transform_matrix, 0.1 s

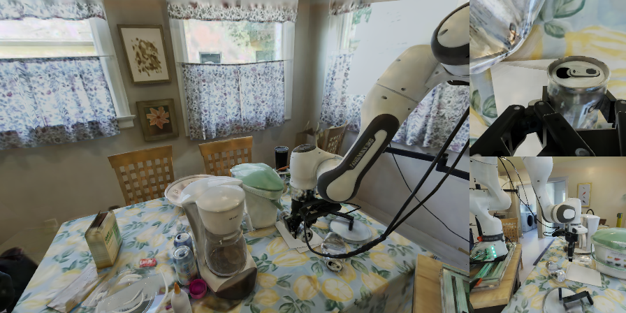R 466 -123 74, -1 -3 -100, 49 87 -3, 52. Camera 230 476 639, 63 -69 -36, -75 -65 -6
matrix: -0.870 0.492 -0.006 0.466 0.492 0.870 -0.028 -0.123 -0.008 -0.027 -1.000 0.074; gripper: 0.052

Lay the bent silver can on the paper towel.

matrix: -0.875 0.483 -0.006 0.484 0.483 0.875 -0.001 -0.127 0.004 -0.004 -1.000 0.042; gripper: 0.025
